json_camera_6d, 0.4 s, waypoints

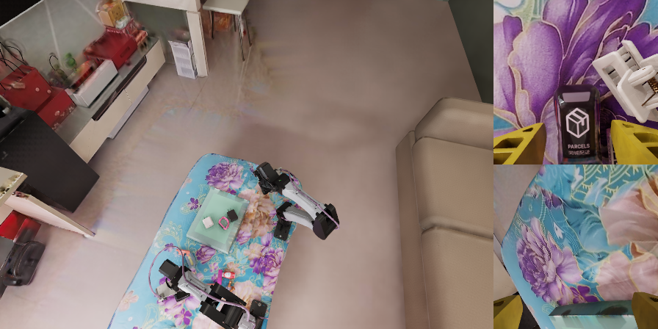R 70 84 1294, -30 0 95, 44 89 14, 74. L -306 565 1108, -30 64 71, -45 -75 49, 46. Camera 1269, 0 -54 -84
{"right": {"position": [0.070, 0.084, 1.294], "rotation": [0.848, -0.458, 0.267, 0.437, 0.889, 0.138], "gripper": 0.074}, "left": {"position": [-0.306, 0.565, 1.108], "rotation": [-0.843, 0.168, -0.510, -0.445, -0.750, 0.489], "gripper": 0.046}}

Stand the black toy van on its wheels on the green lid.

{"right": {"position": [0.070, 0.084, 1.294], "rotation": [0.850, -0.457, 0.263, 0.436, 0.890, 0.135], "gripper": 0.074}, "left": {"position": [-0.306, 0.570, 1.114], "rotation": [-0.847, 0.176, -0.501, -0.445, -0.750, 0.490], "gripper": 0.046}}
